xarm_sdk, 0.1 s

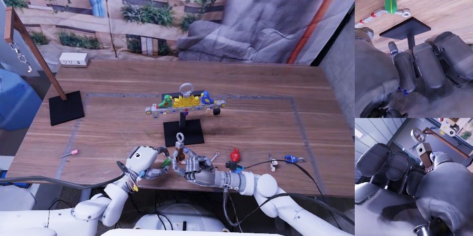R 378 24 206, 75 57 33, 66 -67 -33, 15, tips -46 -153 236, -44 -175 237, -19 -135 143, 4 -133 146, 21 -137 140. L 394 73 80, 31 -36 -88, 95 11 29, 33, tips -81 145 216, -81 188 217, -35 141 113, -14 141 110, 7 145 107. Camera 30 10 881, 58 4 -81, 6 -100 0
right.set_servo_cartesian([378.0, 24.1, 206.3, -44.8, -61.9, -94.3])
right.set_gripper_position(132)
right.move_thumb(-45.5, -152.8, 236.2)
right.move_index(-44.3, -175.4, 237.0)
right.move_middle(-18.8, -135.2, 143.3)
right.move_ring(4.3, -132.6, 146.1)
right.move_little(21.2, -136.8, 139.7)
left.set_servo_cartesian([394.0, 72.9, 80.0, 161.6, 22.0, 89.3])
left.set_gripper_position(295)
left.move_thumb(-81.3, 145.2, 216.5)
left.move_index(-81.5, 187.6, 217.2)
left.move_middle(-35.0, 141.5, 113.4)
left.move_ring(-13.6, 141.3, 109.6)
left.move_little(7.1, 145.1, 107.3)

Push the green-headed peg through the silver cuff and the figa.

right.set_servo_cartesian([378.3, 23.8, 206.1, -44.9, -61.9, -94.3])
right.set_gripper_position(0)
right.move_thumb(-45.6, -152.7, 236.2)
right.move_index(-44.3, -175.5, 237.0)
right.move_middle(-18.8, -135.1, 143.4)
right.move_ring(4.3, -132.6, 146.2)
left.set_servo_cartesian([386.4, 62.0, 68.5, 168.8, 28.4, 93.9])
left.set_gripper_position(312)
left.move_thumb(-81.1, 145.6, 216.4)
left.move_ring(-13.6, 141.3, 109.5)
left.move_little(7.1, 145.2, 107.1)
